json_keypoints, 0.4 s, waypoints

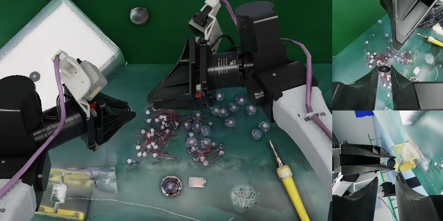R 422 56 165, 2 95 -30, -5 -30 -95, 29. L 407 110 147, 48 -83 -28, -79 -55 26, 20. Camera 166 51 945, 29 -1 -96, -1 -100 1
{"right": {"points": [418.9, -58.0, 201.0, 422.8, 63.7, 188.1, 420.4, 49.2, 141.8]}, "left": {"points": [349.1, 210.3, 180.9, 390.9, 99.6, 152.6, 422.5, 121.3, 142.1]}}

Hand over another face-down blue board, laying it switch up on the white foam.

{"right": {"points": [419.7, -83.8, 207.7, 428.4, 29.3, 161.8, 439.9, 3.0, 123.8]}, "left": {"points": [375.3, 251.7, 213.1, 442.1, 165.4, 161.2, 459.5, 186.5, 156.1]}}
